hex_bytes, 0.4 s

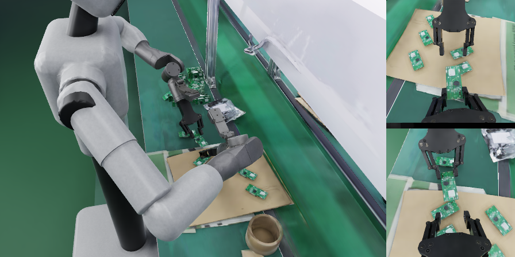R 58 790 754, -29 70 65, 92 1 40, 47. L 12 789 841, 39 64 -66, -86 0 -51, 31. Camera 869, 0 67 74, 100 0 0

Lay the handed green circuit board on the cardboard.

82081F8148527E47945608507F485776A803882BB5
